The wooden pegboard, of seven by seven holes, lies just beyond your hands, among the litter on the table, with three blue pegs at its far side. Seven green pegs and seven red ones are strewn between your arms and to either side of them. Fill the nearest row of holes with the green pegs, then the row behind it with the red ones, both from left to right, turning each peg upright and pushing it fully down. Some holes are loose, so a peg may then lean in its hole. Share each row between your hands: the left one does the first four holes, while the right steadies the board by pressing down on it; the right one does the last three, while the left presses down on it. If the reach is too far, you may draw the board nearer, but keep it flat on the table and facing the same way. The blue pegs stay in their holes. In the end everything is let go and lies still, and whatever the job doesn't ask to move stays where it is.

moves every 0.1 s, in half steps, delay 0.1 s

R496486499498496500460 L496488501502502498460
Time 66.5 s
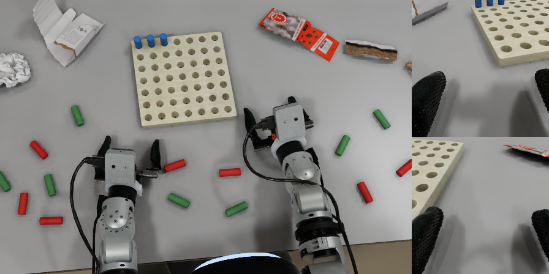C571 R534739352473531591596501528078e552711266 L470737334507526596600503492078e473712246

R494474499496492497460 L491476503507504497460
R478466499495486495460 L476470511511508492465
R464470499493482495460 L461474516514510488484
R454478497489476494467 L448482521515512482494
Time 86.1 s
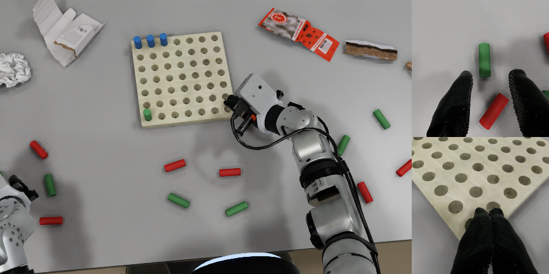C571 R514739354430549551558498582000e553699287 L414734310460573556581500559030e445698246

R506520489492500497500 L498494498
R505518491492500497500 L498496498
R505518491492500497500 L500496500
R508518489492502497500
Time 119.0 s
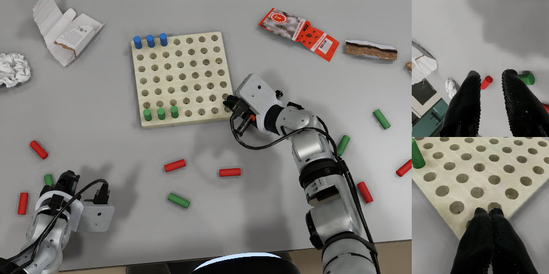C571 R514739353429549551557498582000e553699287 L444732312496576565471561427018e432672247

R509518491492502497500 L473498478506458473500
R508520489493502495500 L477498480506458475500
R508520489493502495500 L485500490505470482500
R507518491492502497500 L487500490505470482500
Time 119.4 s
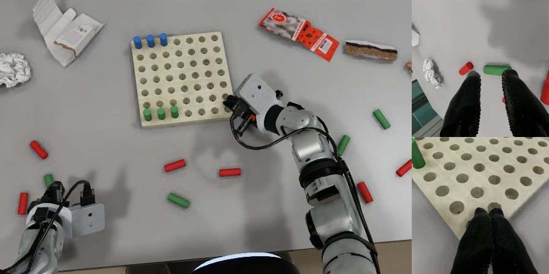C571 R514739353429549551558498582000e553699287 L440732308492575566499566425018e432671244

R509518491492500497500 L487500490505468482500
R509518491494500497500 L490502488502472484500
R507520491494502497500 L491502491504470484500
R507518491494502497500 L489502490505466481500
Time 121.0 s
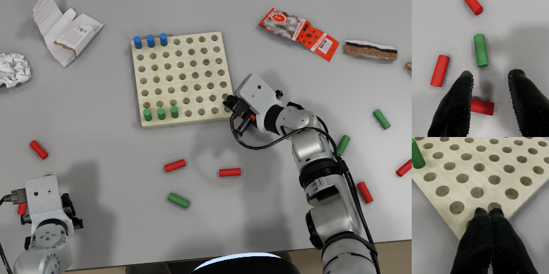C571 R514739353429550550557498582000e553699287 L437734305478572566596505526030e448700235

R508520489495502495500 L491496493
R509518491495502495500 L501500496
R509518491492502497500 L503502496
R509518491492502497500 L503504494
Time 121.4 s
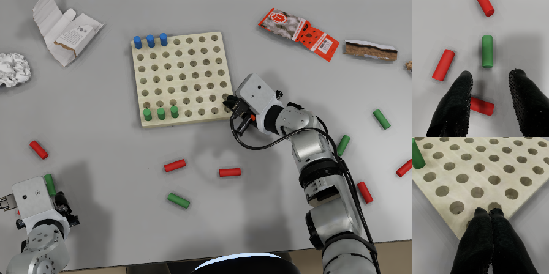C571 R514739353429549551558498582000e553699287 L435733304477572566594500534030e450702235

R509518491492502497500 L503502496
R509518491494502497500
R508520489492502497500
R508520489492502497500
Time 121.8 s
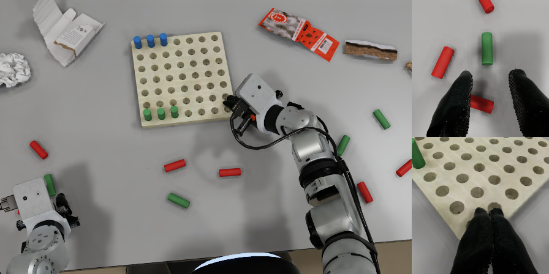C571 R514739353429549551557498582000e553699287 L435734304477572565594499533030e450702234

R508518489492502497500
R508518489492500497500 L499496504
R507520491494500497500 L497494508504504499500
R507520491494500497500 L496494514510504499500
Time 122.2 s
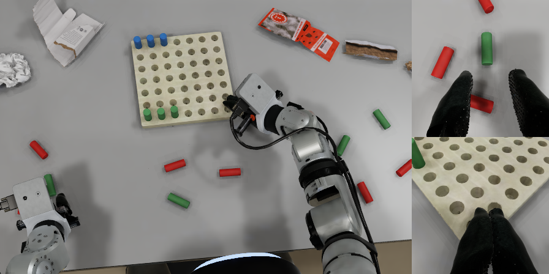C571 R514739353429550551557498582000e553699287 L435734304478572566594499533030e450702234

R509520491492502497500 L494496515514504502500
R508518489493502495500 L494502513515502506500
R508518489493502495500 L492502513515500508500
R508518489492502497500 L492502511513496510500
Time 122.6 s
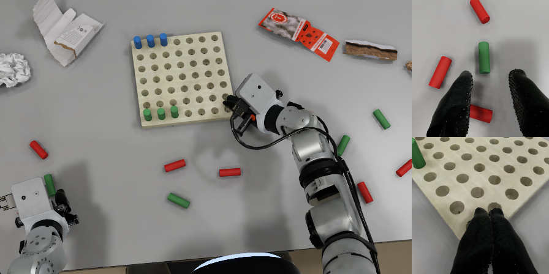C571 R514739353429549551557498582000e553699287 L435733306479567571595498531030e450701233

R509518491494502497500 L495504509509496507500
R509518491494502497500 L495504505505498505500
R509518491494500497500 L496504501
R509518491492500497500
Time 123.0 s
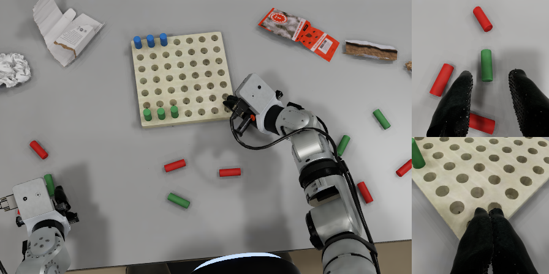C571 R514739353429549551558498582000e553699287 L434733307476562574595499532030e451702232

R507520491492500497500
R509520491493502495500
R509518491495502495500
R508518489492502497500
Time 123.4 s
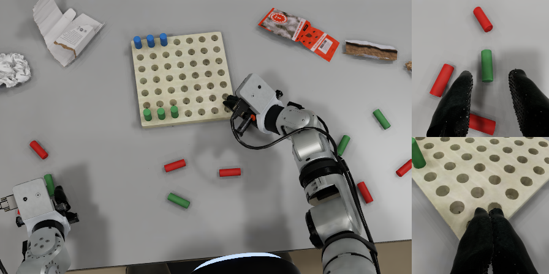C571 R514739353429549550557499582000e553699287 L434733307475562574595500532030e451702232

R509518491494502497500
R509518491494502497500
R509518491494502497500
R507520491492502497500 L499512506
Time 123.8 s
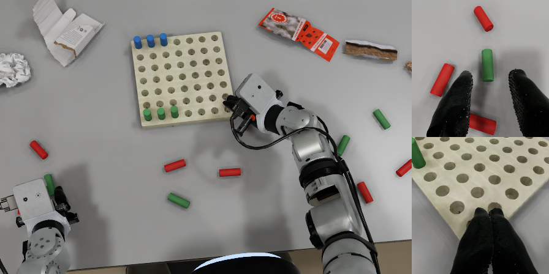C571 R514739353429549550557498582000e553699287 L434734307475562574595500532030e451702232

R508520489492502497500 L496524514
R508520489493502495500 L493532517
R507518491492502497500 L493534517
R507518491492502497500 L494532513
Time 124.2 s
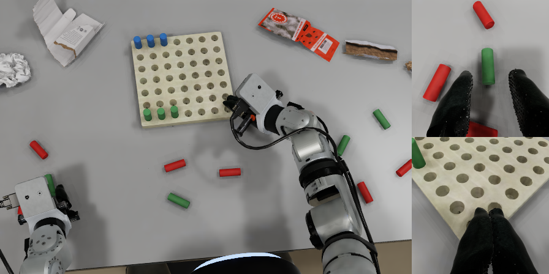C571 R514739353429550551557498582000e553699287 L433738309475562574595499532030e452703234

R509518491494500497500 L496526512
R507518491494500497500 L499518506
R507518491494502497500 L499512504
R509518491493502495500 L501506504500500500470
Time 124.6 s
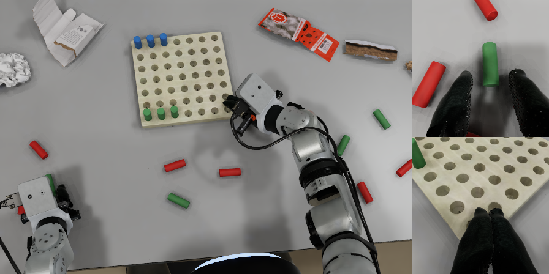C571 R514739353429549550557498582000e553699287 L433742310475562574595500532030e452704235

R507518491493502495500 L499506504500500500470
R508520489492502497500 L502504500500500500483
R509518491494502497500 L502504498498500500489
R507518491494502497500 L502504498498500500489
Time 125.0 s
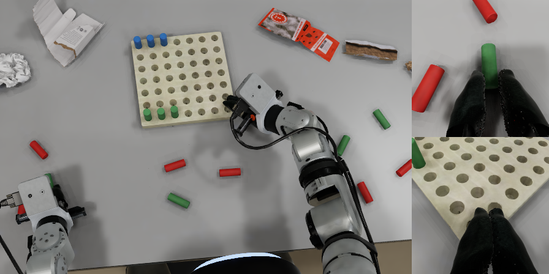C571 R514739353429550550557499582000e553699287 L432742311475561575595499532012e452704236

R507518491494500497500 L502502498498500500489
R507518491494500497500 L502488498
R510520489492502497500 L502474498
R509518491493502495500 L502450500
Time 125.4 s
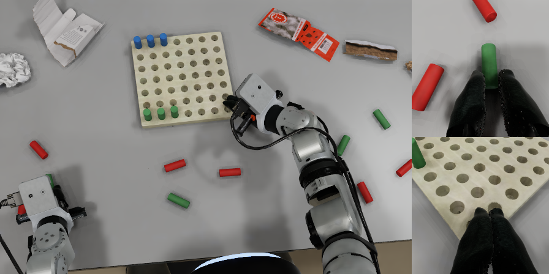C571 R514739353429549550557498582000e553699287 L433742311475562574595500532012e452704236

R509518491493502495500 L499428504
R507520491494502497500 L499444504
R509518491494502497500 L499466504
R509518491494502497500 L497486504
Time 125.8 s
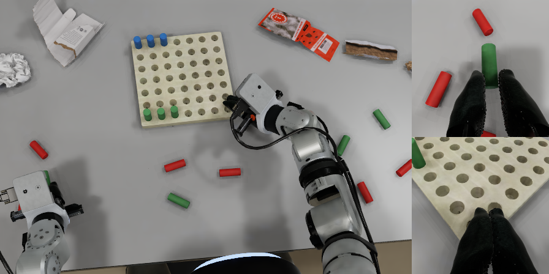C571 R514739353429550550557498582000e553699287 L433735310475563573595500532012e451703236

R508520489492502497500 L497488506
R507518491492502497500 L497490506
R508518489492502497500 L497490506
R508520489492500497500 L499492506
R507518491494500497500 L499494504
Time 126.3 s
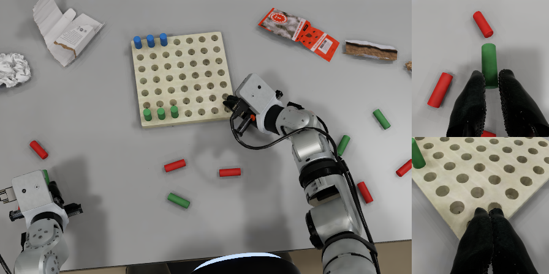C571 R514739353429550551557498582000e553699287 L433734310475563574595500532012e451702236

R509520491494502497500 L500496502
R509518491493502495500
R507518491493502495500
R508520489492502497500
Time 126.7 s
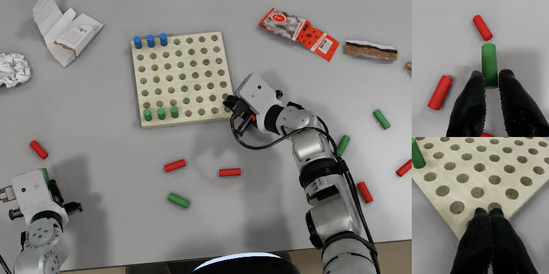C571 R514739353429550550557499582000e553699287 L433733311475562574595500532012e450702236

R509518491494502497500
R507518491494502497500
R508520489494500497500 L500500500487530534490
R508520489494500497500 L500500500476558569490
R508520489494502497500 L500502498466578596490
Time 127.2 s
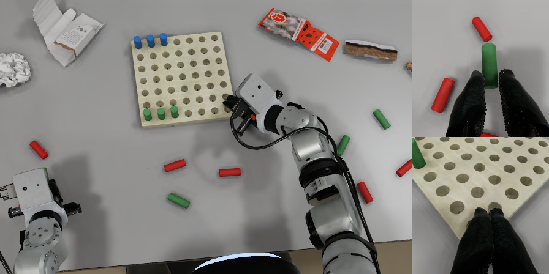C571 R514739353429549550557498582000e553699287 L432732311475562574597511523012e448700236

R509518491493502495500 L509510497464582596490
R507518491493502495500 L508510499463582598490
R507520491492502497500 L506508499465582598490
R509518491492502497500 L505510495465584600490
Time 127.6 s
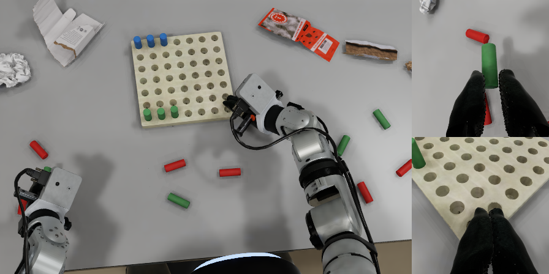C571 R514739353429549551557498582000e553699287 L433731312475563574573563472012e438688239

R509518491492502497500 L503510492463584600490
R507518491493502495500 L501512492463582602490
R507518491493502495500 L499512490462582604490
R509518491494502497500 L511510494465566572490
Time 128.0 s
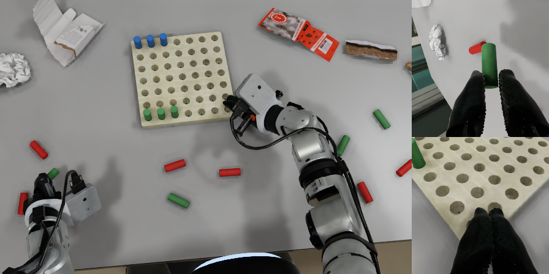C571 R514739353429550551558499582000e553699287 L434731313476563574505577436012e434679245

R509518491494500497500 L519506497465548543490
R509518491494500497500 L543500508467538521490
R509520491492502497500 L562494517467536515490
R509518491493502495500 L571492525472534514490
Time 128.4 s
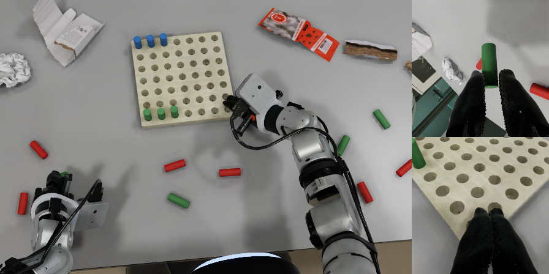C571 R514739353429549550557498582000e553699287 L440731314481571568466560428012e433674250

R509518491493502495500 L573492527476530513490
R508520489493502495500 L565492524482526512490
R509518491494502497500 L563490527484526512490
R509518491494502497500 L564490532486526512490
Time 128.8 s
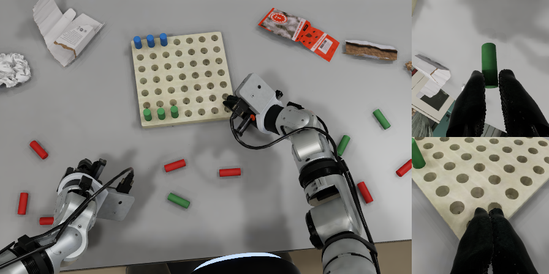C571 R514739353429550550558499582000e553699287 L453730318489579560450548428012e434675258

R509518491494500497500 L565490538486526512490
R509520491494500497500 L559490539488524512490
R507520491492502497500 L558490543490524513490
R509518491493502495500 L560490543490524513490
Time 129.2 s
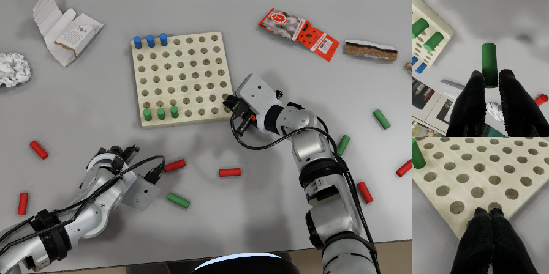C571 R514739353429549550557498582000e553699287 L467728324496584555435539435012e438677267

R507518491493502495500 L560490547490526513490
R508520489493502495500 L559490549492526513490
R509518491494502497500 L550490546492524513490
R509518491494502497500 L550490548494528515490
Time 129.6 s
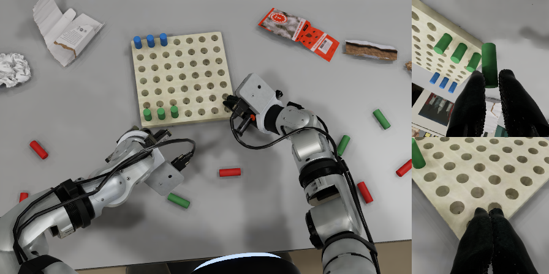C571 R514739353429550550557499582000e553699287 L479726331500586551422532446012e445677278

R507518491494500497500 L549490552495534518490
R507518491494502497500 L547492551497538520490
R509520491492502497500 L539494548499538520490
R509518491493502495500 L530496543501538520490
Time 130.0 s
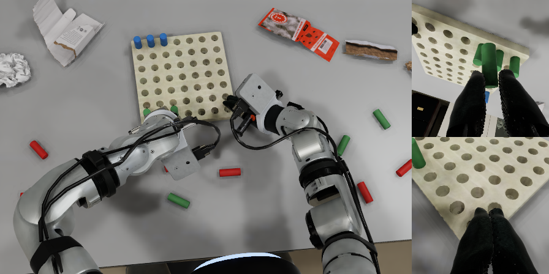C571 R514739353429549550557498582000e553699287 L490725338503588547409522464012e454674286

R508520489492502497500 L526496540505538523490
R509520491493502495500 L518498539508538526490
R509518491494502497500 L515498537512536526490
R508520489492500497500 L502496529509522520490
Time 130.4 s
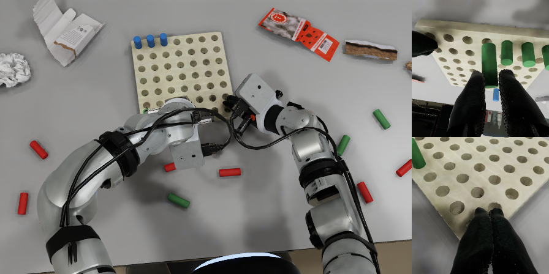C571 R514739353429550550557498582000e553699287 L496727343504588547401511488012e462672290

R509518491494502497500 L498498524510516516490
R509520491493502495500 L499500522510512514490
R509518491493502495500 L501498520510510512490
R508520489492502497500 L497498518509504507490
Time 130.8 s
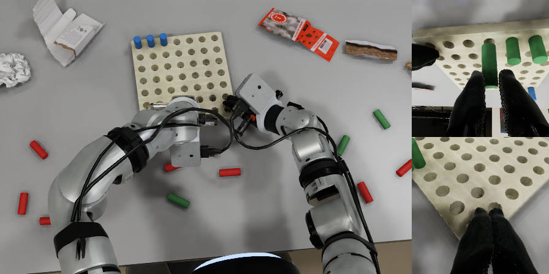C571 R514739353429549550557498582000e553699287 L497729344503587549400503500012e465672292

R509518491494502497500 L496498516508500503490
R509518491494502497500 L498498516506498501490
R508520489494500497500 L498500516506498501490
R508520489492500497500 L498500516506498503490
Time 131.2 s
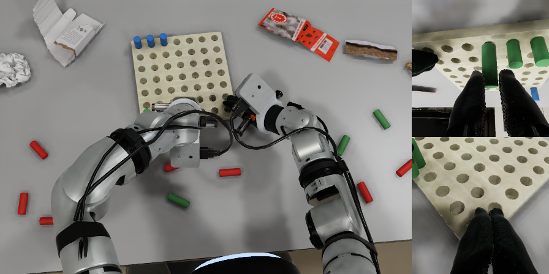C571 R514739353429550550557498582000e553699287 L497730345503587550400502502012e466673292

R509520491493502495500 L496500514506498503490
R509520491493502495500 L496498514506498503490
R509518491493502495500 L494496513506498501490
R509518491492502497500 L496492514506498501490
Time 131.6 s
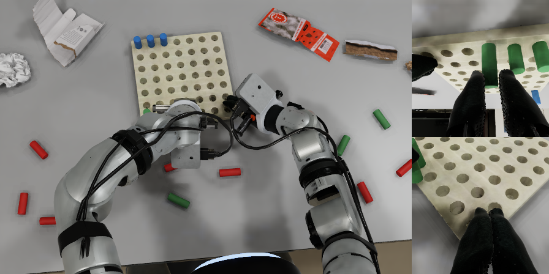C571 R514739353429549550557498582000e553699287 L497732345502587550400502502012e466673292

R509518491492502497500 L496490514
R509518491494502497500 L496488514506498503490
R509520491495502495500 L496488514506498503490
R509520491495502495500 L496490514
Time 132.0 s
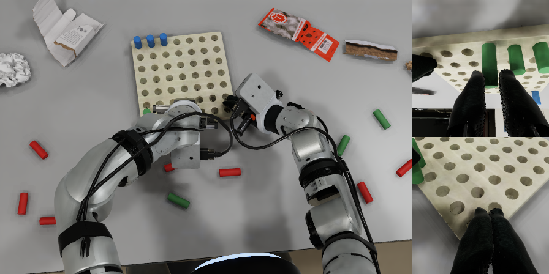C571 R514739353429550550557499582000e553699287 L497732345502586550400502502012e466674292

R508518489494500497500 L499492510
R510518489492502497500 L499496504
R508518489492502497500
R509518491492502497500
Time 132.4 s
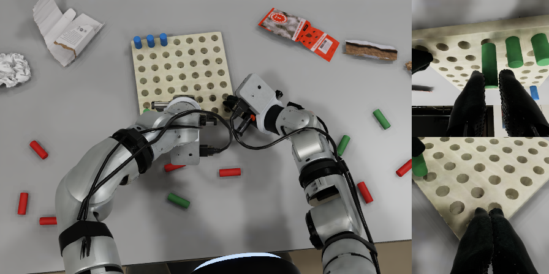C571 R514739353429550551557498582000e553699287 L496731347501585552400501501012e467673292

R509518491494500497500
R509520491494500497500
R509520491495502495500
R509520491493502495500
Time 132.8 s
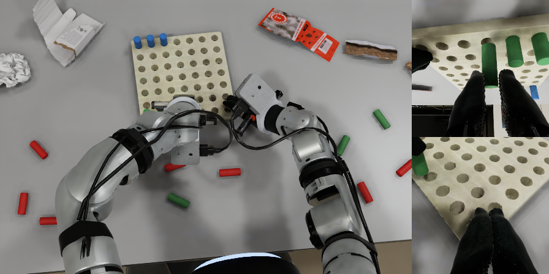C571 R514739353429549550557498582000e553699287 L496731347501585552400501501012e467673292

R508518489493502495500
R507518491492502497500
R509518491492502497500
R509518491494502497500
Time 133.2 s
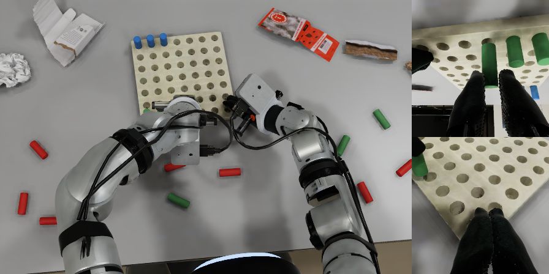C571 R514739353429550551557498582000e553699287 L496731347501585552400501501012e467673292

R509518491494502497500
R509518491494502497500 L500504502
R508520489492500497500 L500510502
R507518491492500497500 L498512502
R509520491493502495500 L498514500
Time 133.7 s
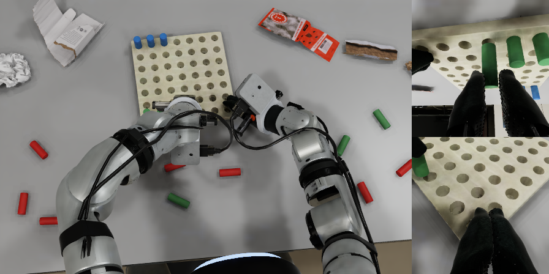C571 R514739353429549550557498582000e553699287 L496731347501585552400501501012e467674292

R509520491493502495500 L498514500
R509518491494502497500 L500512500
R509518491494502497500 L500510500
R509518491494502497500 L500510500
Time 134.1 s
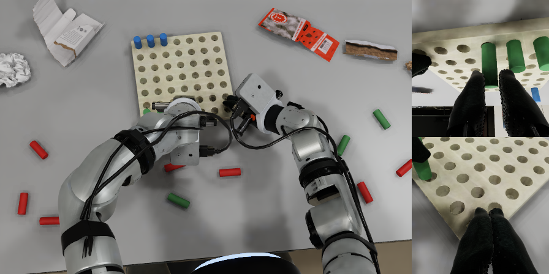C571 R514739353429550550557499582000e553699287 L496733347501585552400501501012e468674292

R508518489494502497500 L500512500
R508520489494502497500 L500512500
R507518491492502497500 L498514500506498501490
R509520491493502495500 L498516498512500502490
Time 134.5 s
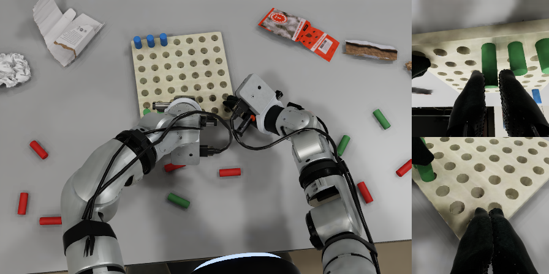C571 R514739353429549551557498582000e553699287 L496734348501585553400501501012e468675292

R509520491493502495500 L501518494520500503490
R507518491492502497500 L503514494524502504490
R507518491492500497500 L503510496518500503490
R507518491492500497500 L503504496508502501490
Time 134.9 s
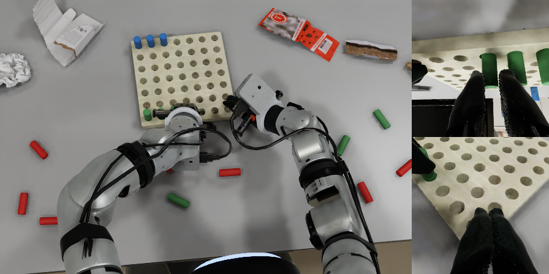C571 R514739353429549551557498582000e553699287 L496736347500578562400500501012e466678290

R509520491493502495500 L502504498
R509518491495502495500 L503504496
R509518491494502497500 L502504498
R509518491494502497500 L503504496
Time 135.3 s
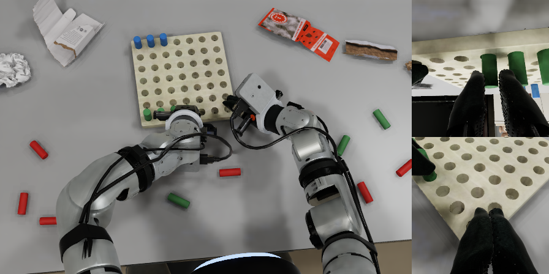C571 R514739353429550550557499582000e553699287 L496736347500577564400499501012e466679290

R509518491494502497500 L500504498
R508520489492502497500 L500504498
R508520489492502497500
R508520489492502497500 L501504496
R508520489492502497500 L500502498
R508518489492500497500
R508520489492500497500
R509520491495502495500
R509518491494502497500
